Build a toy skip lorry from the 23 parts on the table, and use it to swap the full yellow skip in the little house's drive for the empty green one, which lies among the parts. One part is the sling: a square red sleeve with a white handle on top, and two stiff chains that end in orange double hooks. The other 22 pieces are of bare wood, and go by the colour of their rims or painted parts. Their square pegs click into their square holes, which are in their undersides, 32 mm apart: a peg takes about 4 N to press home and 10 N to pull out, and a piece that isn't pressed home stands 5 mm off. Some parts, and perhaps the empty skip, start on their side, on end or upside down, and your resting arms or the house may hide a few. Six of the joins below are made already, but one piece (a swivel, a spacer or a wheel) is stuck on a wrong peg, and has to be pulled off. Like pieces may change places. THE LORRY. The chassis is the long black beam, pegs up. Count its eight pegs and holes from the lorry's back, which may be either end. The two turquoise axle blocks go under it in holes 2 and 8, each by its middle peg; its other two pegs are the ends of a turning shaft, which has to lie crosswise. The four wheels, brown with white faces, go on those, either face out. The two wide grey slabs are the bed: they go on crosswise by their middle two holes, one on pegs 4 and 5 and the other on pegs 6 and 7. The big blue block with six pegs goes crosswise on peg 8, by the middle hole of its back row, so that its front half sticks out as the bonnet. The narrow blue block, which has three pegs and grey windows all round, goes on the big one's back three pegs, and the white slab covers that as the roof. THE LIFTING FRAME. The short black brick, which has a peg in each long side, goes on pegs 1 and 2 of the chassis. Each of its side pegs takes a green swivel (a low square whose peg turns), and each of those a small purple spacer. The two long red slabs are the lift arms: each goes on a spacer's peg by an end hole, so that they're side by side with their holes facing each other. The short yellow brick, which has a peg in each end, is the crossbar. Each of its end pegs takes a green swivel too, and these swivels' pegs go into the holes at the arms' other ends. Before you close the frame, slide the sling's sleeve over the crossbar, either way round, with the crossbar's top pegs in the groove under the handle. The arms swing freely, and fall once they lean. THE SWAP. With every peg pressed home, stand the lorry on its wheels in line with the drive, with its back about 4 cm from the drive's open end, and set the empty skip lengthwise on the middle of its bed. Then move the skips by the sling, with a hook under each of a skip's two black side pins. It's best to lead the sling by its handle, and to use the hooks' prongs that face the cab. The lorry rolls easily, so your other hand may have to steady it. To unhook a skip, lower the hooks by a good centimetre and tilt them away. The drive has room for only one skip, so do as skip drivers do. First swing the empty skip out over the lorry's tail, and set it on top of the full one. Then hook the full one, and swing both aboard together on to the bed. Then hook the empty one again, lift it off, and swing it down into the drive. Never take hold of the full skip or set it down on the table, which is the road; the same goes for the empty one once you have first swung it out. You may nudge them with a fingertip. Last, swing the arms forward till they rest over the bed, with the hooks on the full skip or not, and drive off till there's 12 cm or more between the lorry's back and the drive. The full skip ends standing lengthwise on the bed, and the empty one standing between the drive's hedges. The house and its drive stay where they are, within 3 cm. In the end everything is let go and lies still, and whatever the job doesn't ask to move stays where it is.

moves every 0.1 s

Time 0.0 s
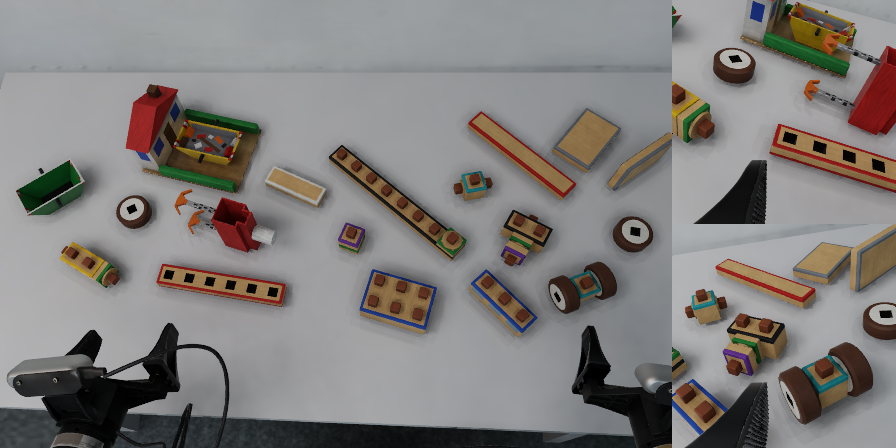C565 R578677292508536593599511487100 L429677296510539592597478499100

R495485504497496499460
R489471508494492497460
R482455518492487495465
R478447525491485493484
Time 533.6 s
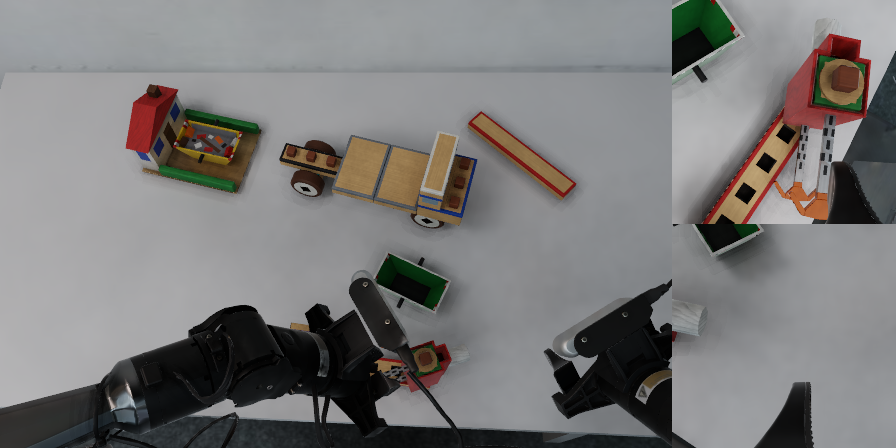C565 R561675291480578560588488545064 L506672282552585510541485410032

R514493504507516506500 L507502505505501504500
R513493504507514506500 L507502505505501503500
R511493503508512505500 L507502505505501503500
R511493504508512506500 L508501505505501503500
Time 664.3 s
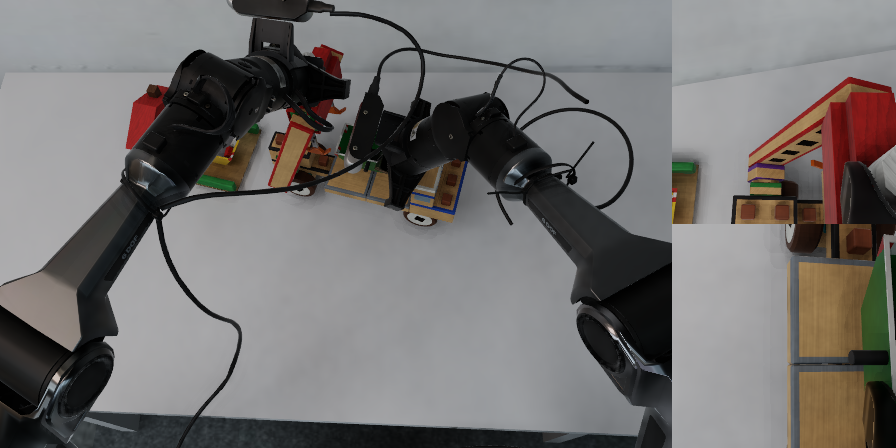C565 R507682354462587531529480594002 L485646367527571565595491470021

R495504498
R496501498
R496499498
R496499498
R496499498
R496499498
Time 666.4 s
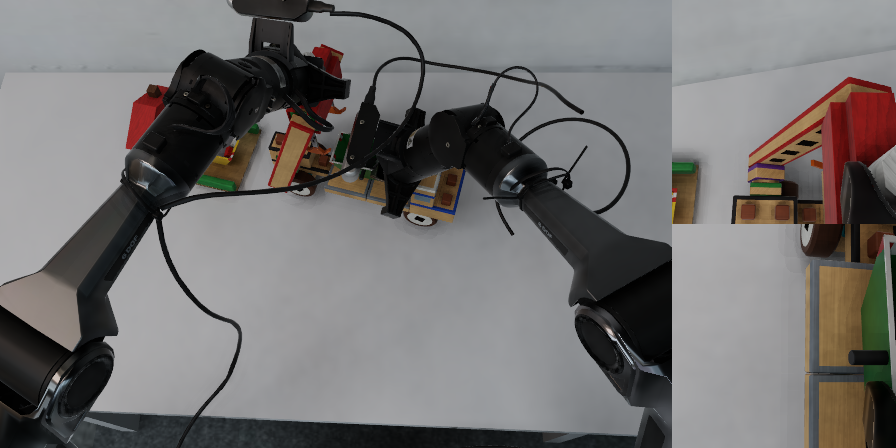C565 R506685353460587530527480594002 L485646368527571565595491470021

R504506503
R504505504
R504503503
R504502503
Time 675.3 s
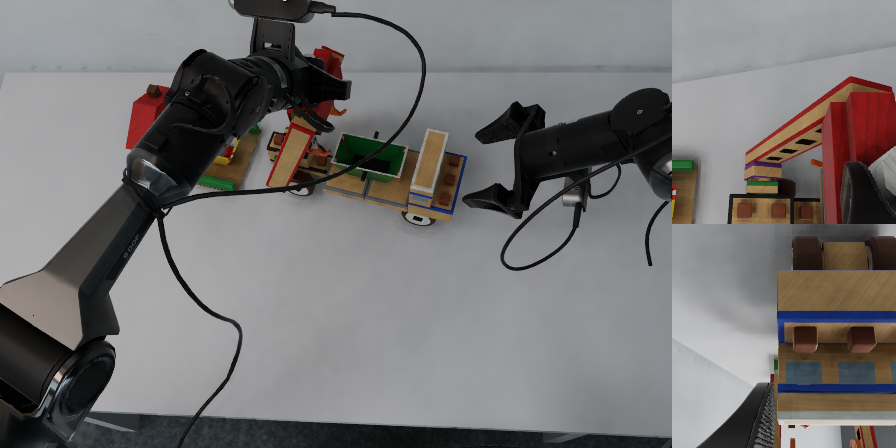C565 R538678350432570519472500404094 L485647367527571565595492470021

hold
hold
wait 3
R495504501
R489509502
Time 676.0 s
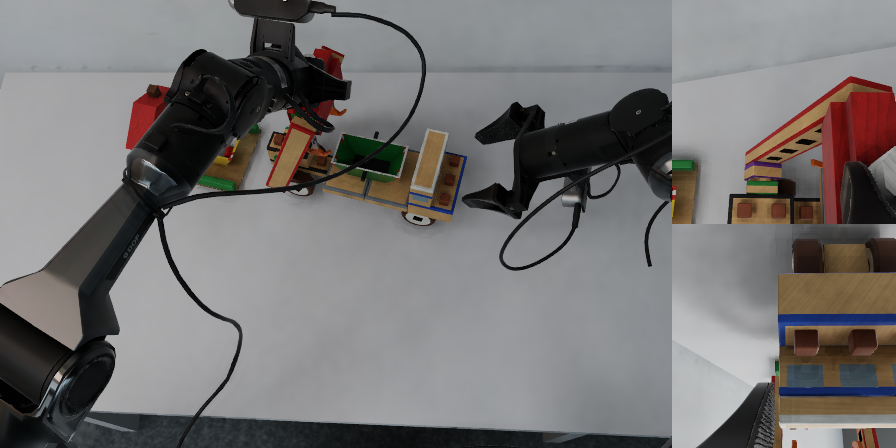C565 R537679350432571519472499404094 L485647367527571565595492470021

R485512502
R483512501
R487508501
R489507501
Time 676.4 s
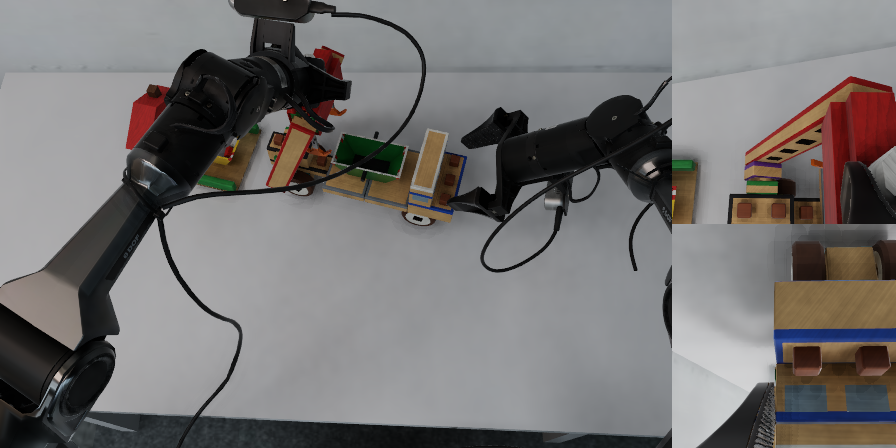C565 R533683351433571520471499404094 L485647367527571565595492470021

R491507501
R491507501
R494505501
R494504501
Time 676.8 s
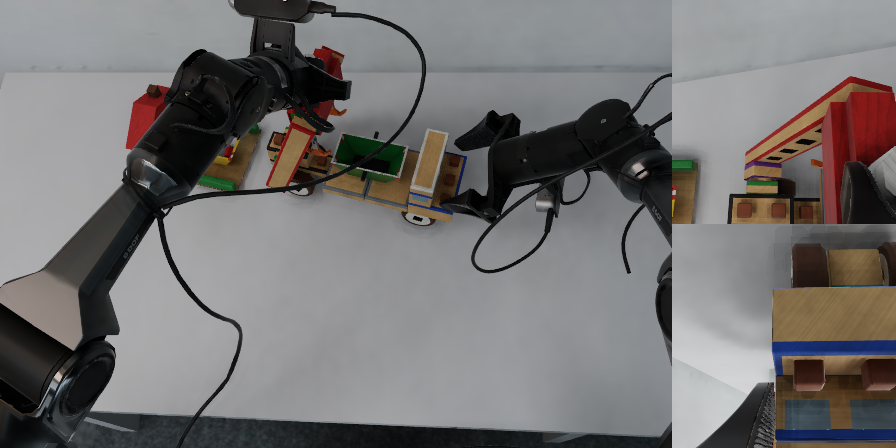C565 R532685352433571520471499404094 L485647367527571565595492470021

R493505501
R492506501
R492506501
R494504500500498501460
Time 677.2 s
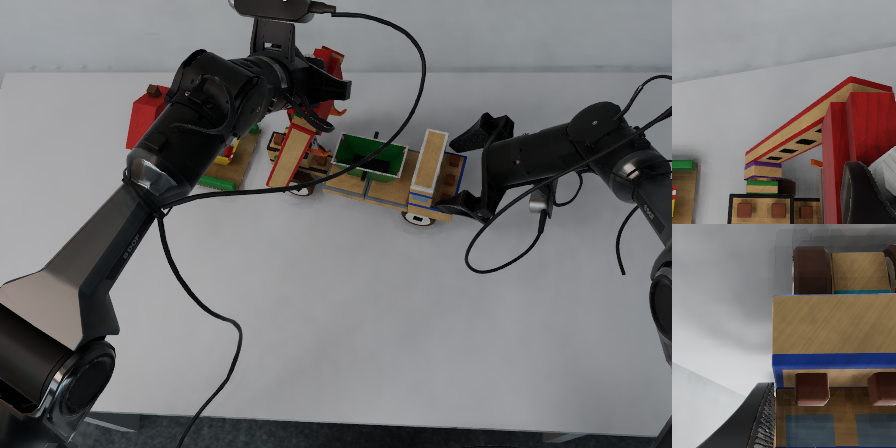C565 R530687353432571520471499404087 L485647367527571565595492470021

R496501499500498501460
R497501498500498501460
R498501499500499500460
R498501499500499500460
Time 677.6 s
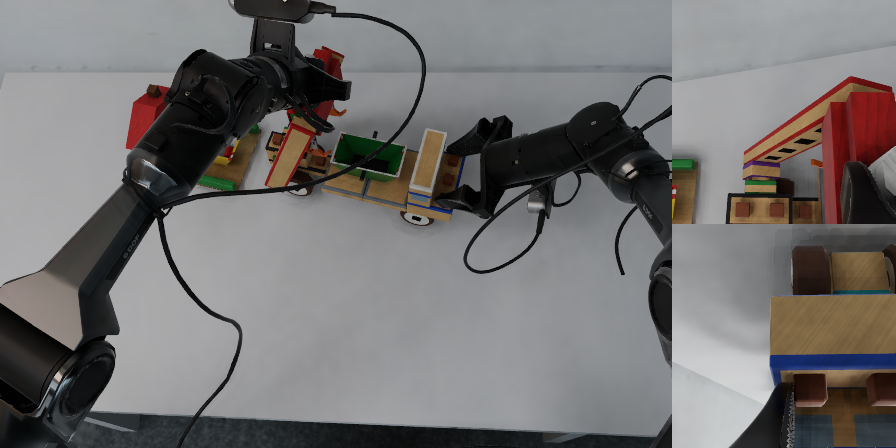C565 R530687352432571520471499404077 L485647367527571565595492470021

R498501499500499500460
R498501499
R498501500
hold
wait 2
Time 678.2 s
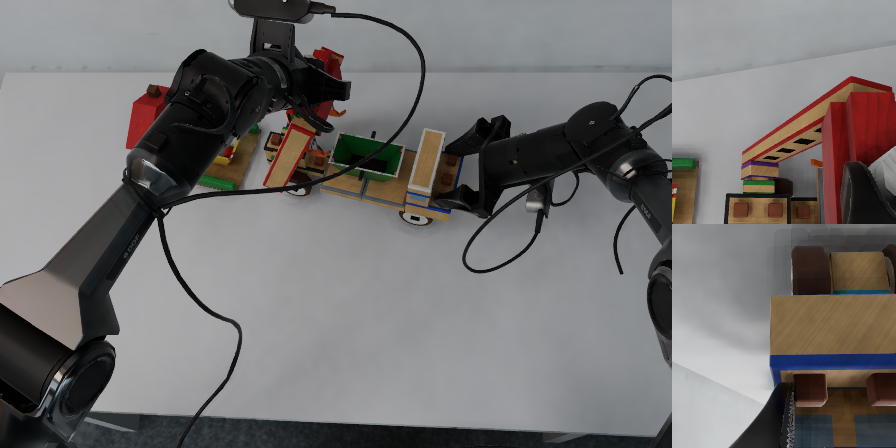C565 R529687353432571519471499404077 L485647367527572564595492470021

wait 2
R497500499 L498499501
R495499500500501500490 L496500501500501500490
R493498500 L495500501
R494498499 L496500501
R496498499 L498500500
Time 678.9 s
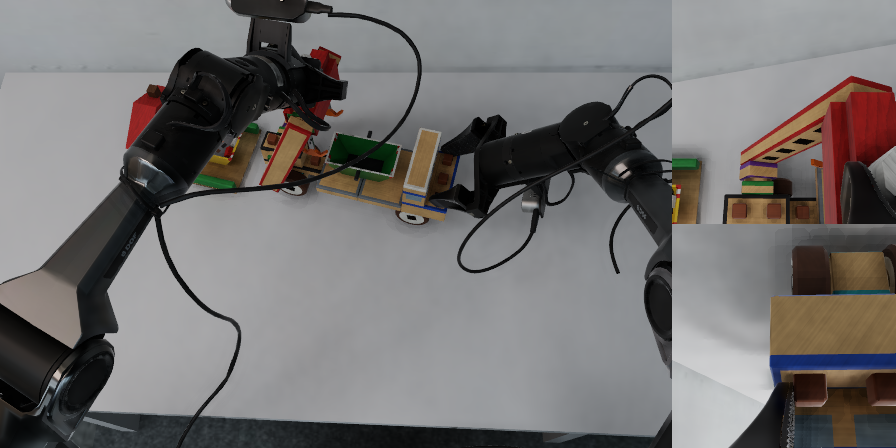C565 R528687353432571520471500404077 L484647368527572564595492469021

R498498499
R499499499
R499498499
R499498499
R499499499
R499499499
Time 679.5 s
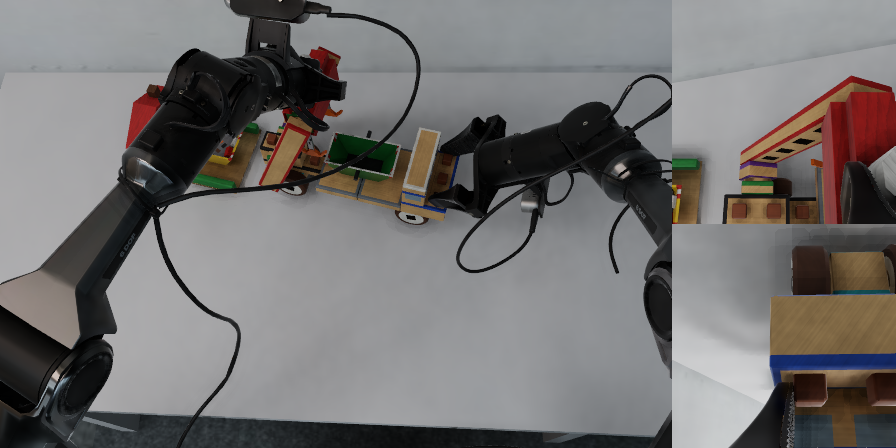C565 R527687353432571520471499404077 L484647368527572564595492469021

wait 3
L508502498501501502490
L513505496501500503490
L516507495502500504490
L514506497502500503490
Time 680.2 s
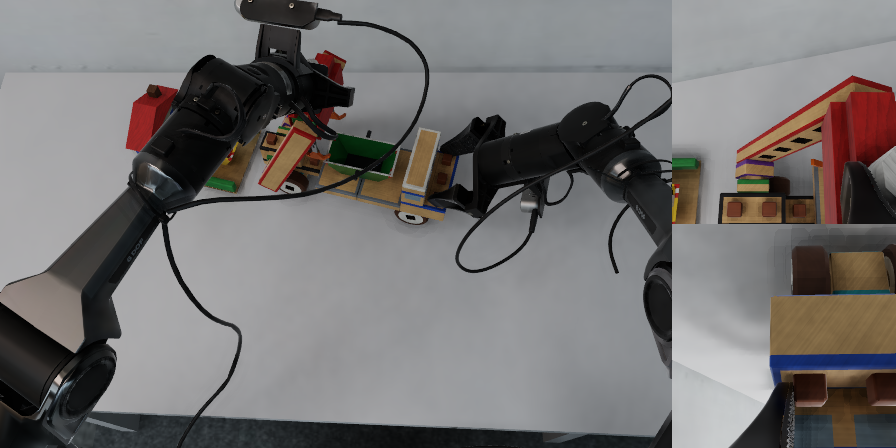C565 R527687353432571520471499404077 L486648366525572565595495469021

L513506498501500503490
L511505499
L511505499501500503490
L510506499501500503490
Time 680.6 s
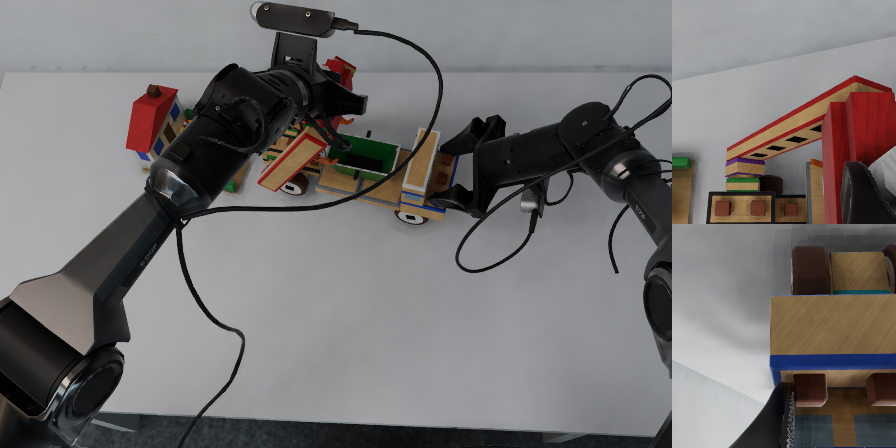C565 R527687353432571520471499404077 L489650365524572566595497469021

L510506499502500503490
L510505499502500503490
L509505500
L507504500
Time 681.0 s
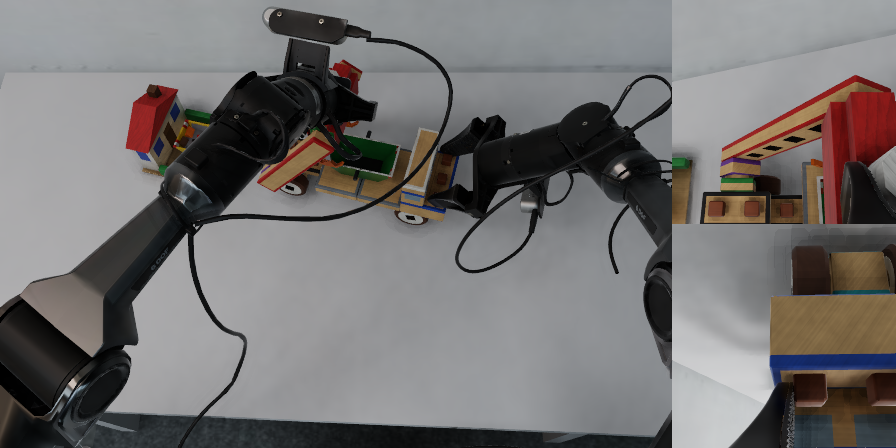C565 R527687353432571520471499404077 L491651364522571566595500469021

L505503501
L504502501
L503502501
L503502501
L503502501
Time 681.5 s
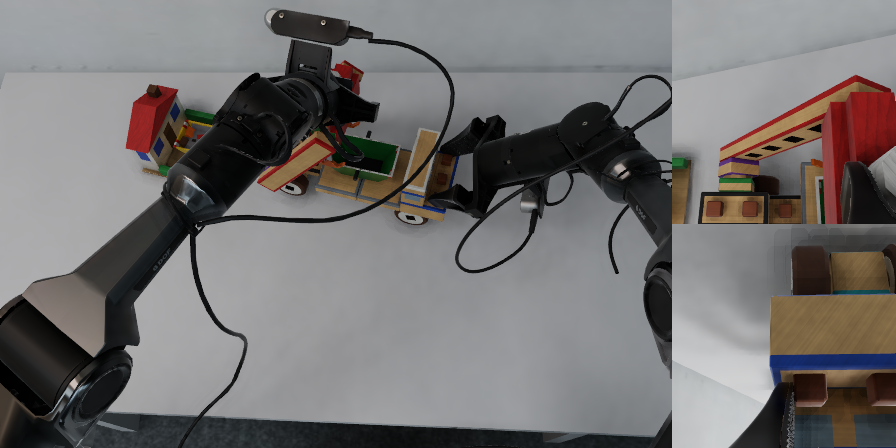C565 R527687353432571520471499404077 L492651364522571567595500469021

L503501501
L502501501
hold
hold
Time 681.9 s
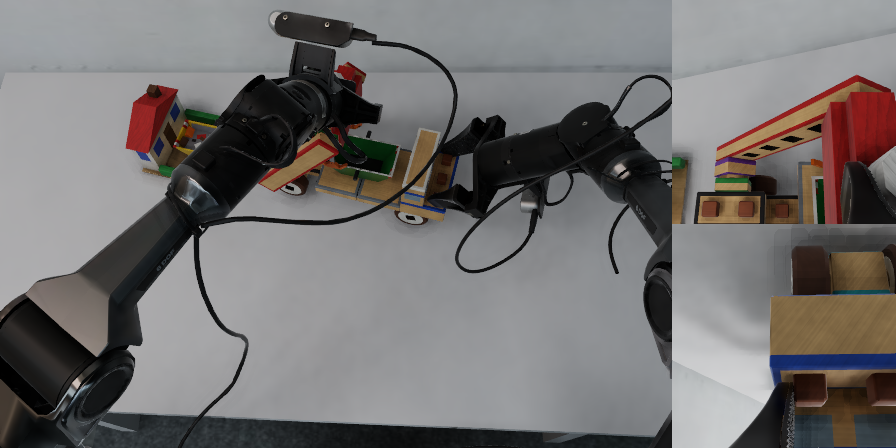C565 R527687353432571520471499404077 L493652364522571567595500469021

hold
L502500501501500504490
L504501500502500506490
L505502500502499508490
L504501500502499508490
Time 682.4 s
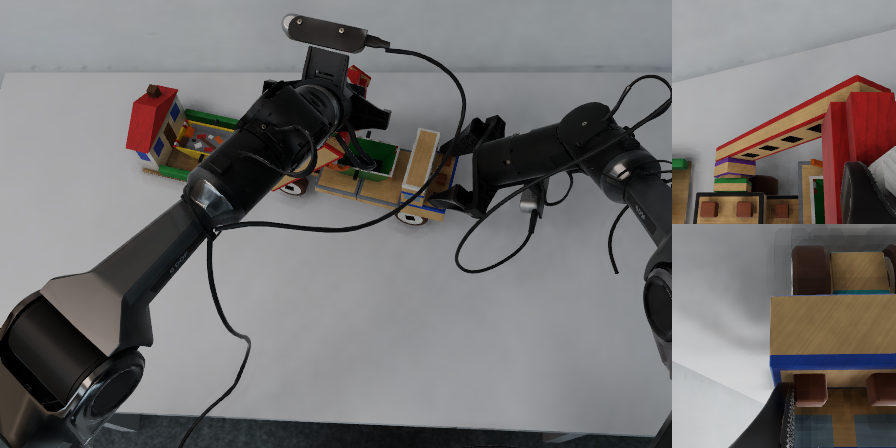C565 R527687353432571520471499404077 L495653364518572568595506469021

L503501500502499509490
L502500500503499509490
L502500500503499509490
L501500500503499509490
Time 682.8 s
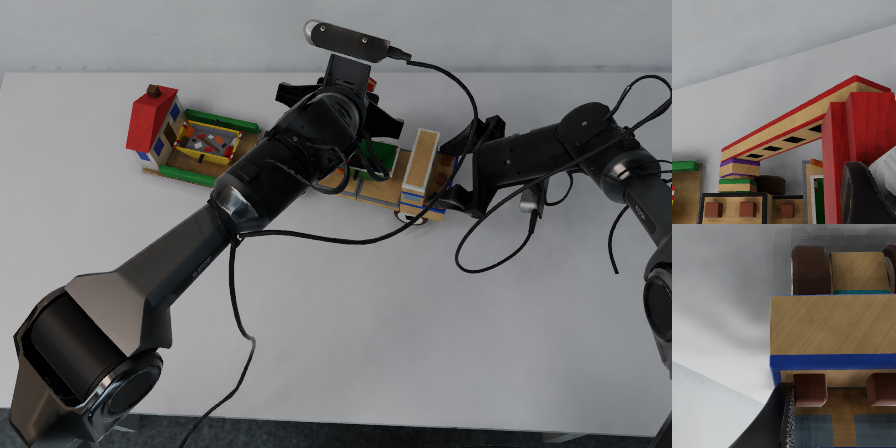C565 R527687353432571520471499404077 L497655363512571569594515469021

L501500500503499509490
L501499500503499509490
L501500500503499509490
L501500500502499509490
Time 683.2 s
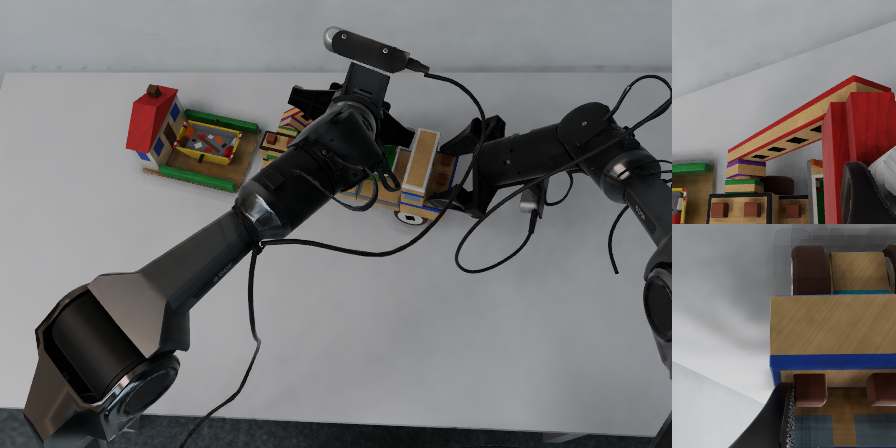C565 R527687353432571520471499404077 L499656362506570571592524469021

L501500501502499509490
L501500500503499509490
L500500500503498509490
L500499500503498509490
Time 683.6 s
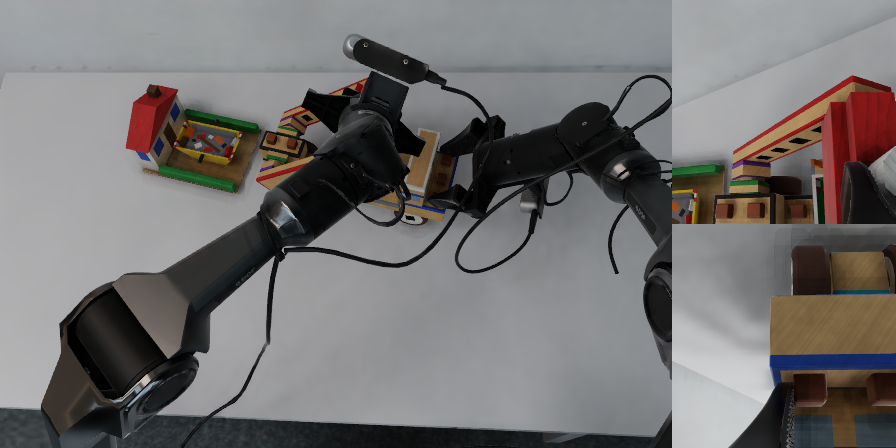C565 R527687353432571520471499404077 L501658362500568573590533470021

L500499500503498508490
L499499500503498508490
L499499501502498506490
L500500501502498504490
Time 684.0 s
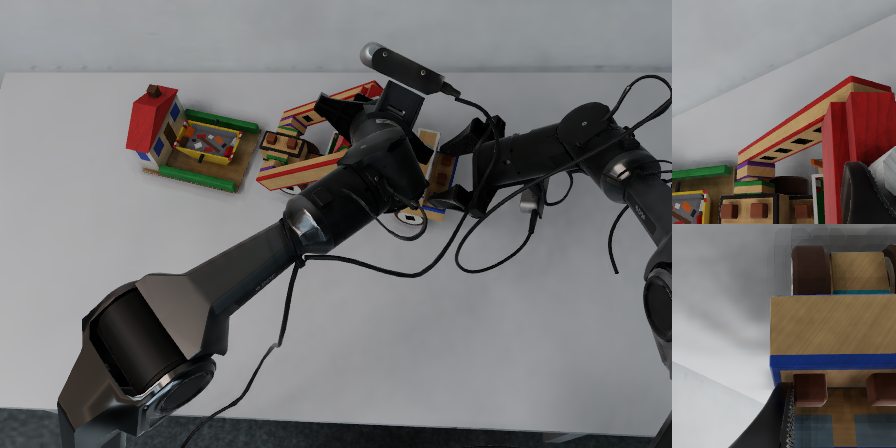C565 R527687353432571520471499404077 L503659361495566575587540470021

L500500500501499503490
L500501500
L499501501501498500490
L499501501
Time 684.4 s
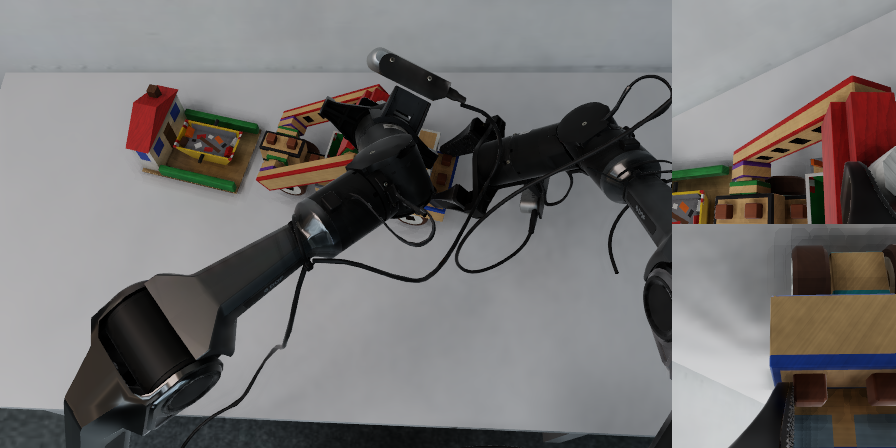C565 R527687353432571520471499404077 L504661361494566575586541471021

L499500501500499497490
L498500501499499495490
L497499501498499492490
L495496501497499488490
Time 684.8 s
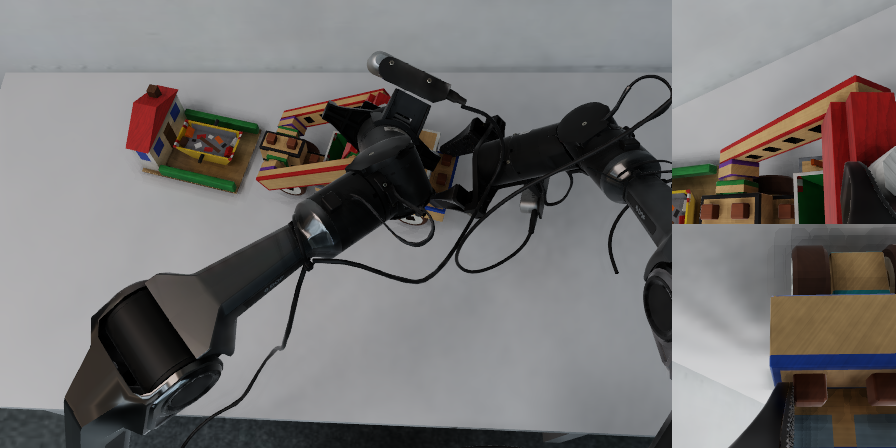C565 R527687353432571520471499404077 L505662361497568574588536470021

L492492502497499487490
L490490502498499488490
L490490502498499489490
L490489502498499489490
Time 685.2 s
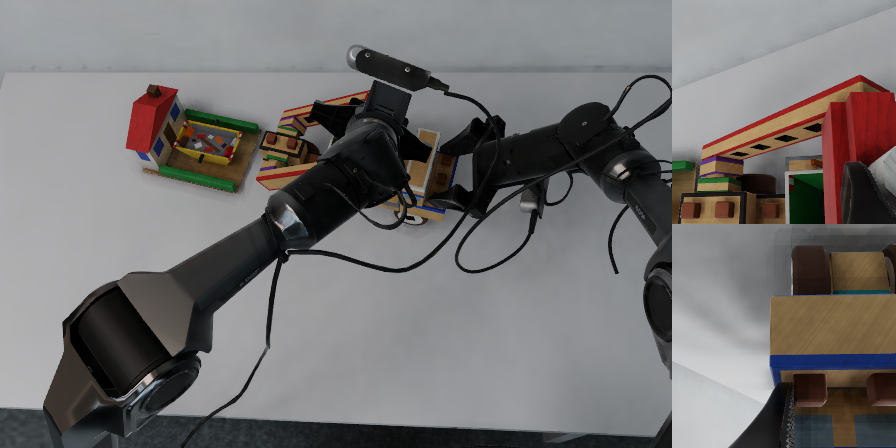C565 R527687353432571520471499404077 L504661361506570571592524469021

L490489502498500489490
L490489502498500490490
L489489503498500490490
L489488503498500490490
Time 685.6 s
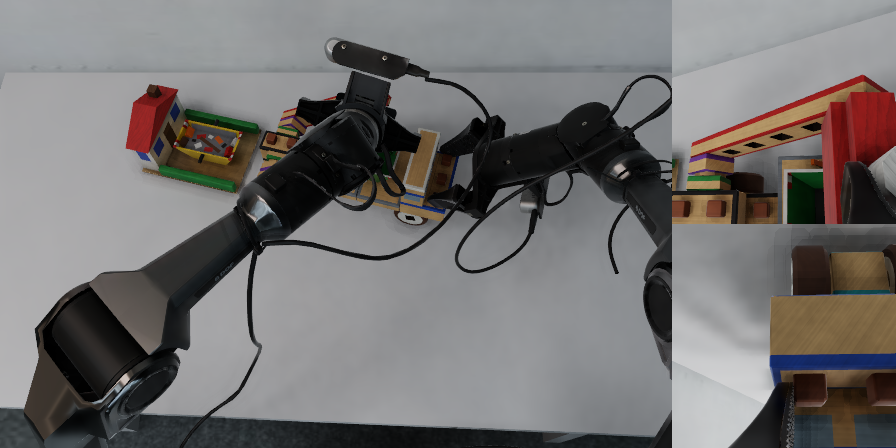C565 R527687353432571520471499404077 L502660362513572568594512469021

L488488503498500491490
L488488502499500492490
L488488502499500493490
L488488503499500493490
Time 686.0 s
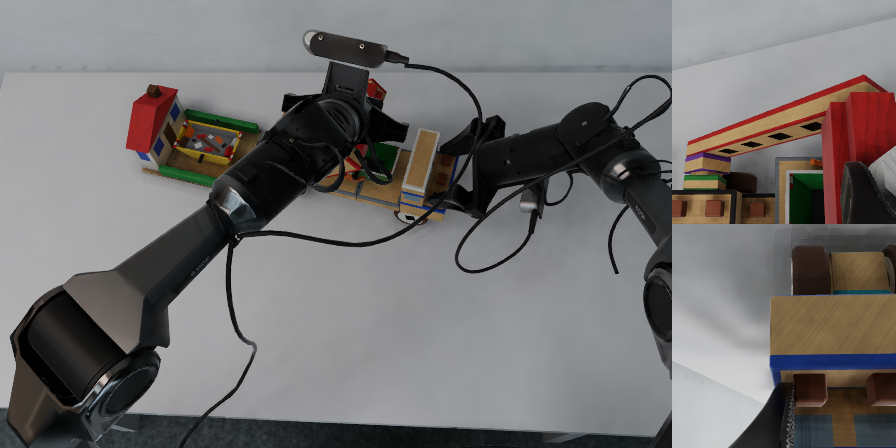C565 R527687353432571520471499404077 L499658363520572567595503469021

L488489503499500494490
L488489503499500494490
L488489502500500495490
L487488503500500495490
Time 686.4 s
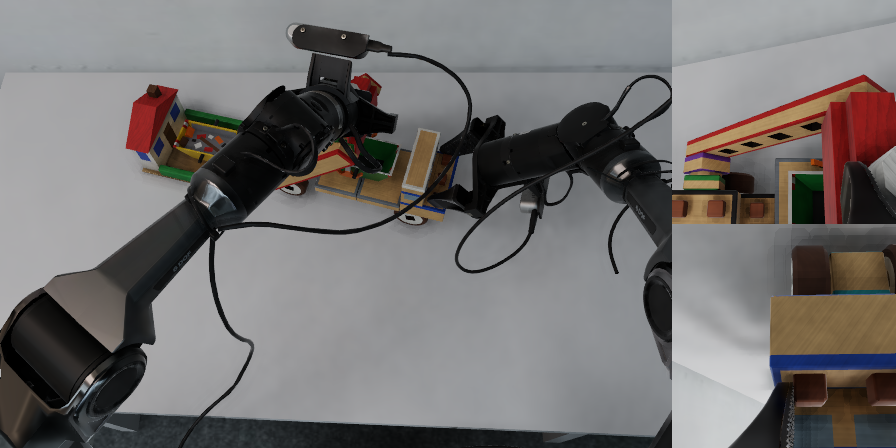C565 R527687353432571520471499404077 L497656363524572565595497468021

L490490502500499497490
L492492501
L493493501
L493493501
L493493501
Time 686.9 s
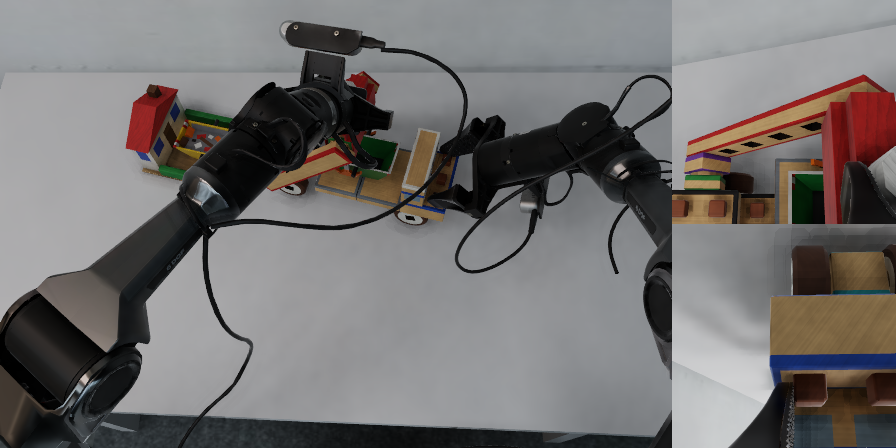C565 R527687353432571520471499404077 L496655364525572565595495469021

L493493501
L494494501
L496496500
L499498500
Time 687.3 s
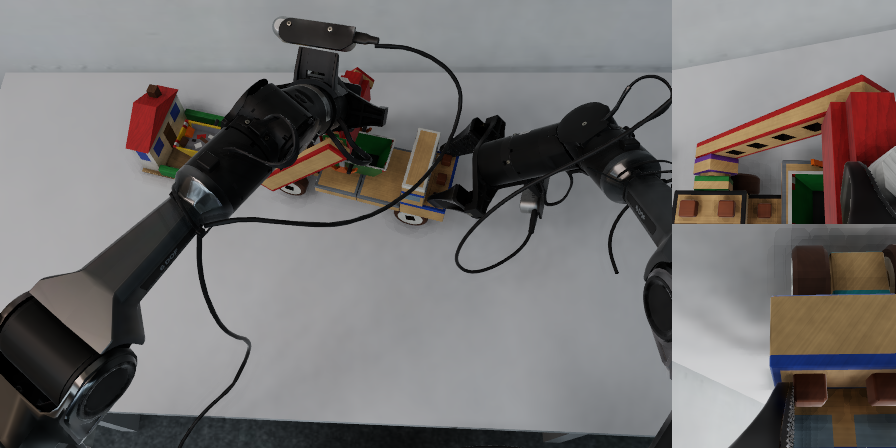C565 R527687353432571520471499404077 L495654364525572565595495469021

hold
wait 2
L490492502501500500490
L479484505501500501490
L470481507502500502490
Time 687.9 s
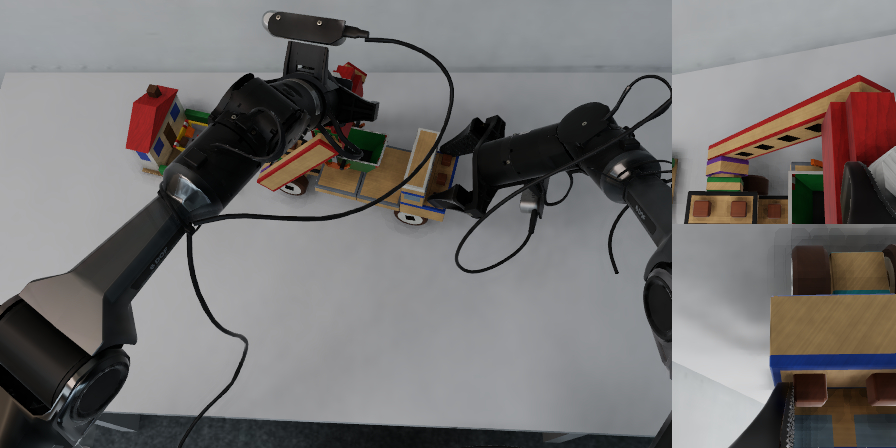C565 R527687353432571520471499404077 L491651365525571566595495469021

L466481509502499503490
L465484509502499504490
L465487509502500504490
L463491510
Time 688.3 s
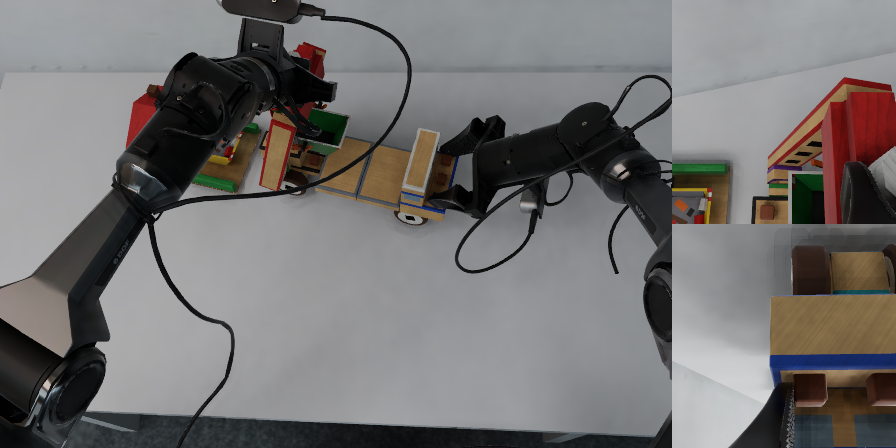C565 R527687353432571520471499404077 L479645369521570568595500470021

L463494510
L463498510
L464501510
L465505510501500499490
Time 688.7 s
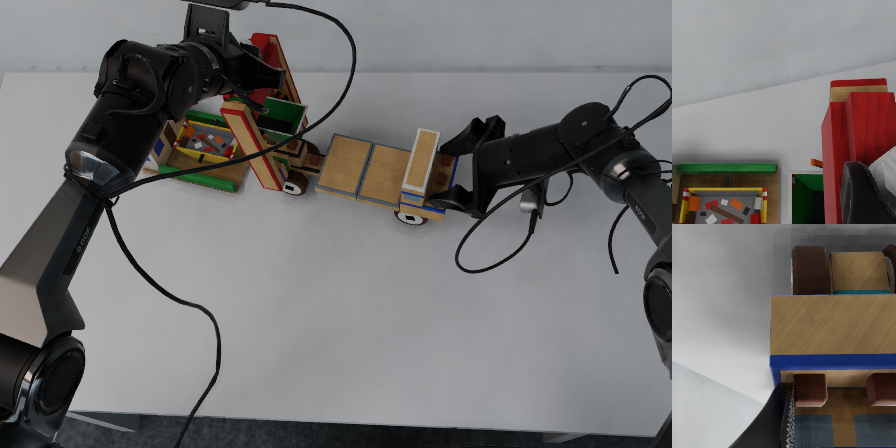C565 R527687353432571520471499404077 L464645373520571568596501471021

L466508510
L468511510
L469513511
L470517511
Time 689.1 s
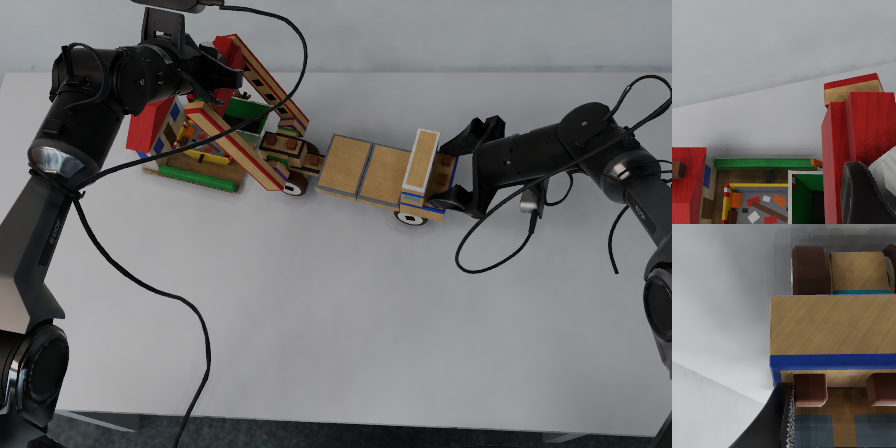C565 R527687353432571520471499404077 L452649376520571568596501471021

L473518511
L482513510
L486513509
L489512508
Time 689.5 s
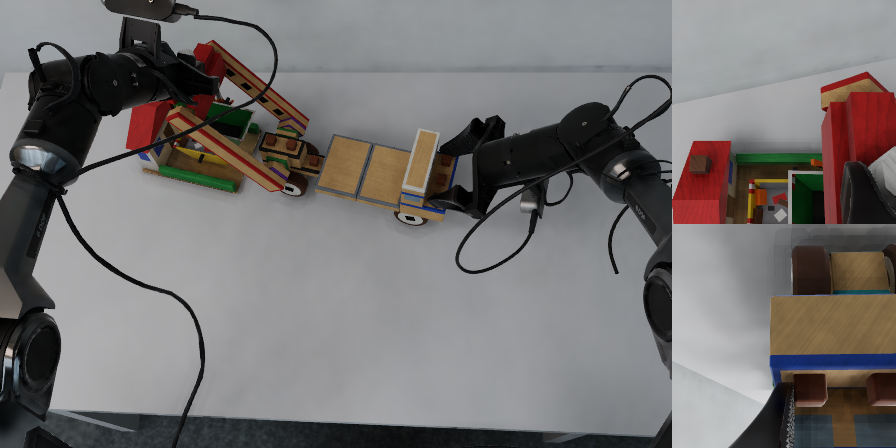C565 R527687352432571520471499404077 L445654378521571567595500470021

L489512508
L490511508
L492509507
L494508507
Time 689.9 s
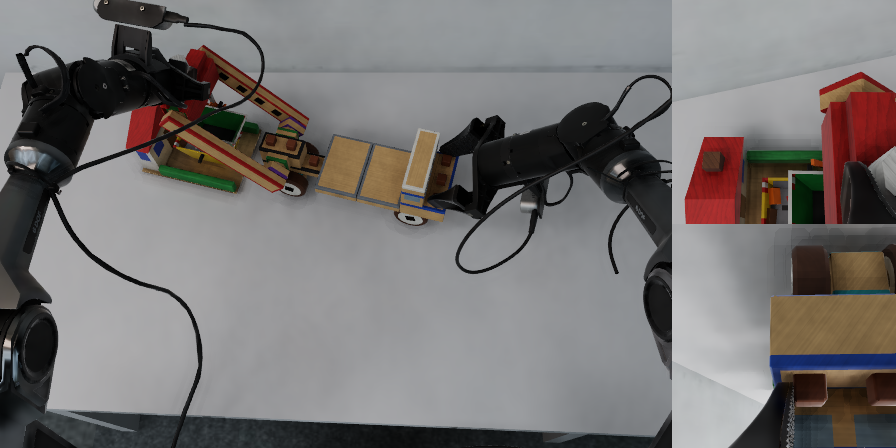C565 R527687352432571520471499404077 L441658379521571567595500470021

L495507506
L495507506
L495507506
L496507506
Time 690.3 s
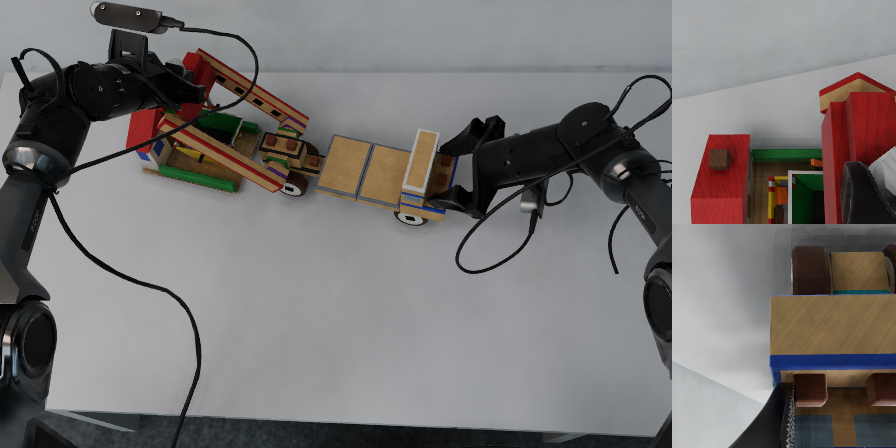C565 R527687352432571520471499404077 L440660379522571567595499470021

L498505506
L499503505
L500501505
L501501505
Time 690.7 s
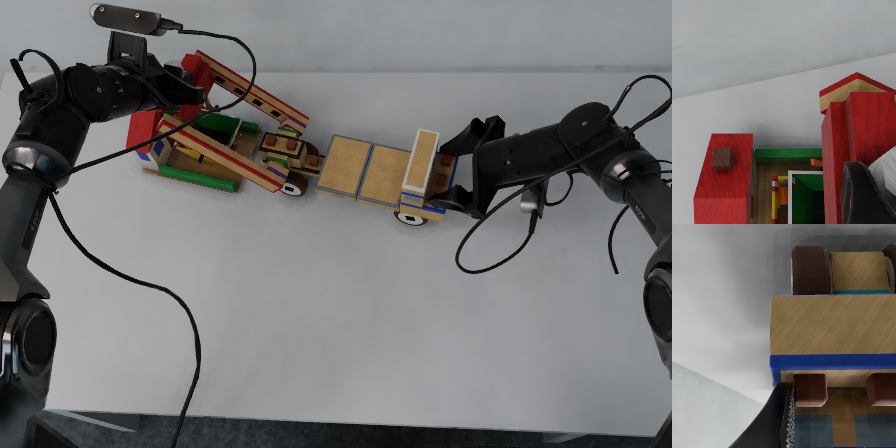C565 R527687352432571520471499404077 L439661379522571567595500470021

L501501504
L501500504
L501500504
L501500503
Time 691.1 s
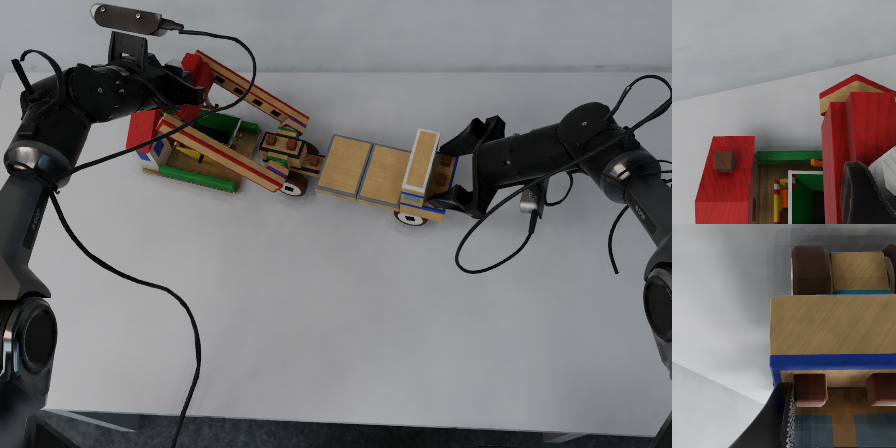C565 R527687352432571520471499404077 L439661380521570568595500470021

L501499502
hold
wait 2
L499502501501499501490
L498504501
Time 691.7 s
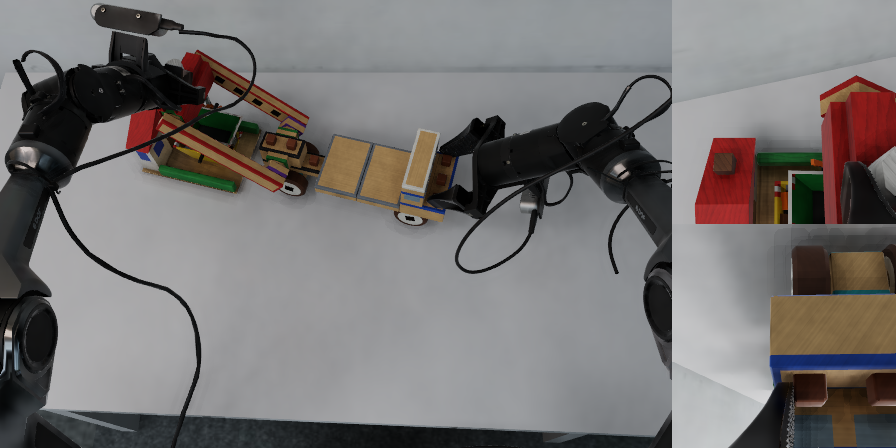C565 R527687352432571520471499404077 L439662381521570568595500470021

L496506501
L495507501
L495509501
L494510501500499500490
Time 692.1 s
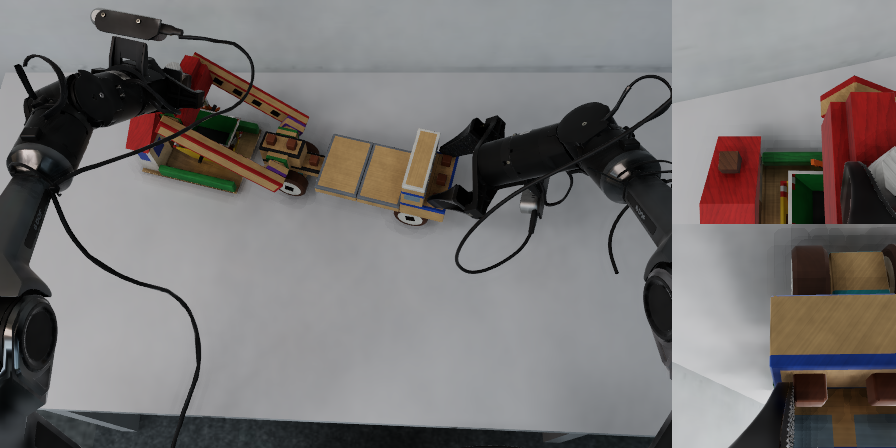C565 R527687352432571520471499404077 L438664381521569569595501470021

L496507501
L496507501500499499490
L495507501500499498490
L496506500
